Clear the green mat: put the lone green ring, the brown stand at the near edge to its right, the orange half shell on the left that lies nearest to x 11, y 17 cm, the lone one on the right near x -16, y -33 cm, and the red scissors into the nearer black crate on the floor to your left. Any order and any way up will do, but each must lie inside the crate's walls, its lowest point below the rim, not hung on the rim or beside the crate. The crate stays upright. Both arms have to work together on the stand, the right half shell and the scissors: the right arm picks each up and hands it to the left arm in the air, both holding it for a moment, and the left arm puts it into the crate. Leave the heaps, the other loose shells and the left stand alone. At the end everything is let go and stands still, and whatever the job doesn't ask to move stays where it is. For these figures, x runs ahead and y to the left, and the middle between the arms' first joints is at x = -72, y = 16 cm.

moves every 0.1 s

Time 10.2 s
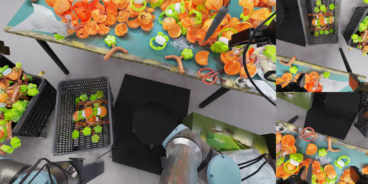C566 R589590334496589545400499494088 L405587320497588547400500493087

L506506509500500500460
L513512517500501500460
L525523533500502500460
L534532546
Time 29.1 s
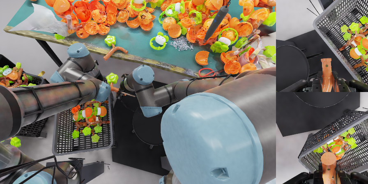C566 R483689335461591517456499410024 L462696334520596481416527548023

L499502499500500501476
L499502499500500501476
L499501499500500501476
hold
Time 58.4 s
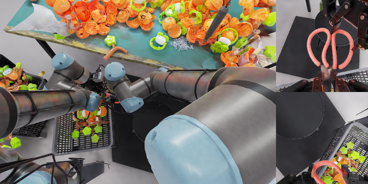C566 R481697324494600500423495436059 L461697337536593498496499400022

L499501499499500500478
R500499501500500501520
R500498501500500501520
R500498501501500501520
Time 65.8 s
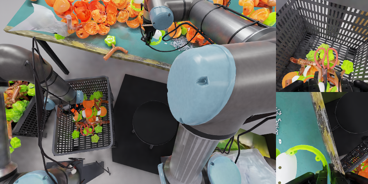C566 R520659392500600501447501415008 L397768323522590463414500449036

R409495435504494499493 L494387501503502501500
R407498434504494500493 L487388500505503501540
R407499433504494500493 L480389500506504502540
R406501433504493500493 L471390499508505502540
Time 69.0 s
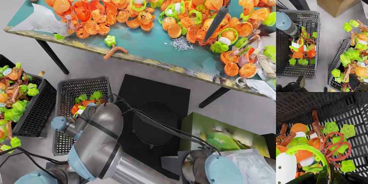C566 R402781307499598519482519403007 L342651322503600506402504478087

R498558497
R499538498
R499523498
R499512499
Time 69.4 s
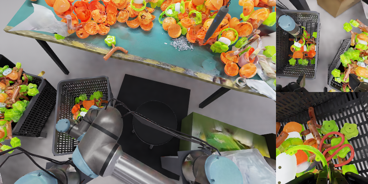C566 R402792306499598519482519403007 L342651322503600506402504478087

R498505499
R498502499
R498500499
hold
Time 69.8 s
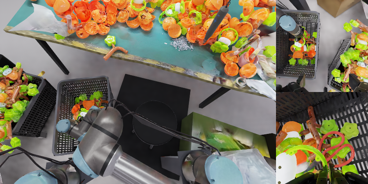C566 R402793306498598519482519403007 L342651322503600506402504478087

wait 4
R500508499500499500493
R500518497
R499526496500497500493
R499534495500497500493
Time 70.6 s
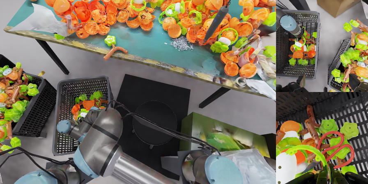C566 R402796306498598519483519403007 L342651322503600506402504478087

R499533496
R499531497
R500527498
R500523498
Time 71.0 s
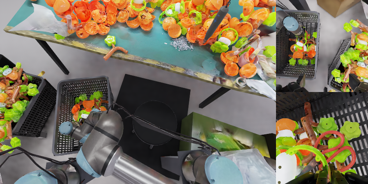C566 R401802305498598520485519403007 L342651322503600506402504478087

R500518499500499500519
R500513499500499500519
R500508499500500500519
R500505499500500500519
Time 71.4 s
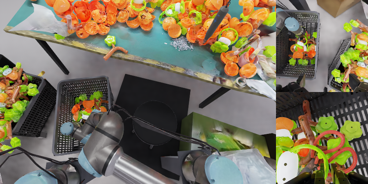C566 R401806305498598520485519403022 L342651322503600506402504478087

R501503499500500500509
R501502500
hold
hold
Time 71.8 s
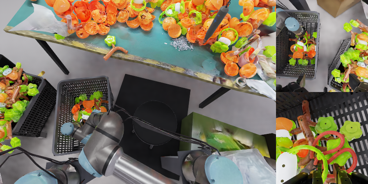C566 R402807304498598520485519403026 L342651322503600506402504478087

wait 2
R500488498
R500478496
R500461494
R498446493
R498434494500500500540
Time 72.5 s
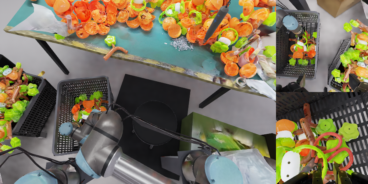C566 R402800303498598519485519403026 L342651322503600506402504478087

R499424495500500500540
R498413499500500500540
R499404502500500500540
R499399504500500500540
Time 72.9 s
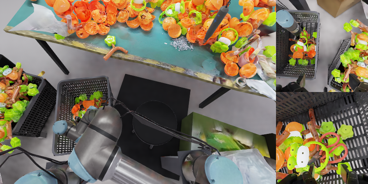C566 R402781303498598519485519403061 L342651322503600506402504478087

R499396505500500500532
R499404506500500500521
R500413506500500500521
R500430505500500500509
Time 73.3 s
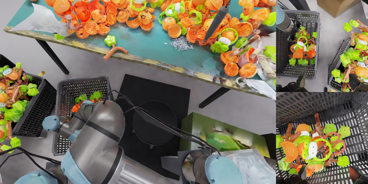C566 R401758304498598519486519403087 L342651322503600506402504478087

R500445504
R500463503
R500476502
R500486501
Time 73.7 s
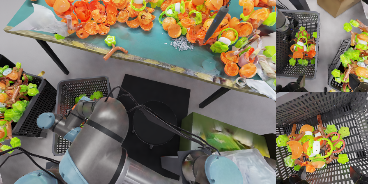C566 R402749304498598519486519403087 L342651322503600506402504478087

R500492501
R499495501
R499496501
R499497501
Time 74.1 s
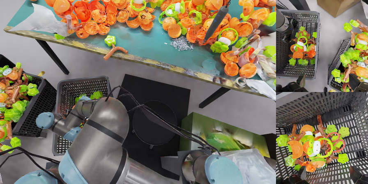C566 R402747304498598519486519403087 L342651322503600506402504478087

R499498501
hold
hold
hold
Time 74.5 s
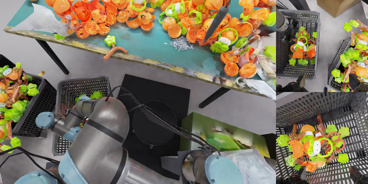C566 R401747305498598519486519403087 L342651322503600506402504478087

hold
hold
hold
hold
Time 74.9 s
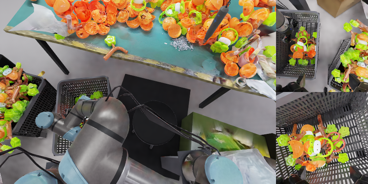C566 R401747305498598519486519403087 L342651322503600506402504478087

hold
hold
hold
hold
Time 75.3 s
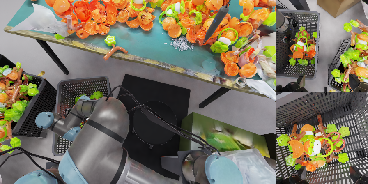C566 R401747305498598519486519403087 L342651322503600506402504478087

hold
hold
hold
